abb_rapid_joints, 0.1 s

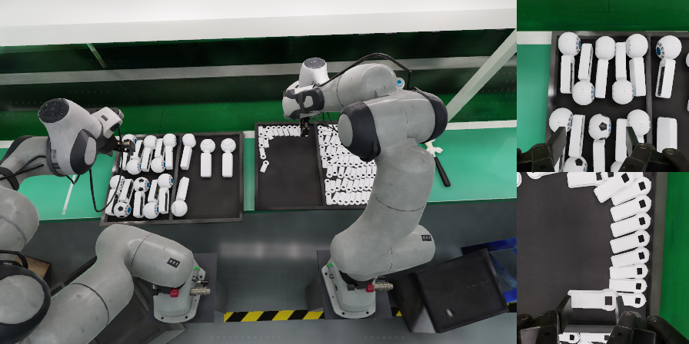R joints 6 24 5 -118 -4 140 -75, 572 -184 80, -2 0 -100, 100 -2 -2, 51. L joints -21 -46 51 -156 40 132 -3, 375 481 247, 26 1 -96, 3 -100 0, 68. Camera -168 2 1109, 47 1 -89, -2 -100 -2
T_ROB_R: MoveAbsJ [5.6,23.7,5.5,-118.2,-4.3,140.4,-74.7], vmax, fine, tool0;
T_ROB_R: g_MoveTo 50.7;
T_ROB_L: MoveAbsJ [-20.8,-45.6,50.6,-156.4,39.6,131.9,-3.0], vmax, fine, tool0;
T_ROB_L: g_MoveTo 67.9;

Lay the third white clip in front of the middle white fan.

T_ROB_R: MoveAbsJ [10.7,15.8,7.8,-128.8,-4.5,143.6,-67.0], vmax, fine, tool0;
T_ROB_R: g_MoveTo 10.7;
T_ROB_L: g_MoveTo 67.6;
